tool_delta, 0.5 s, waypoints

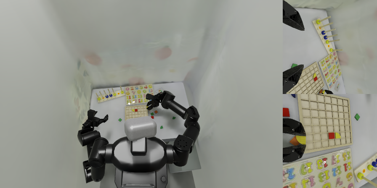R 45 1392 622, -50 87 2, 3 0 100, 23. L -348 1227 496, 25 60 76, 95 -1 -30, 92. Camera 1444, -1 87 49, 100 1 0

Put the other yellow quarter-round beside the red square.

R545488532504500493485
